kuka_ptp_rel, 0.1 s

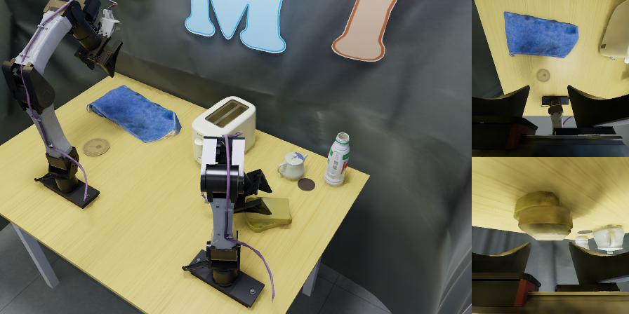R joints 30 90 49 -51 28 -88, 258 -290 71, 21 -42 -88, 88 48 -2, 87. L joints 12 86 109 -86 6 10, 279 355 310, 46 -1 -89, 0 -100 1, 87. Camera -506 -673 1065, 61 39 -69, 54 -84 0

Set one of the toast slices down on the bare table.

R: PTP_REL {A1 -0.02, A2 0.23, A3 -0.45, A4 0.76, A5 0.00, A6 -0.02}
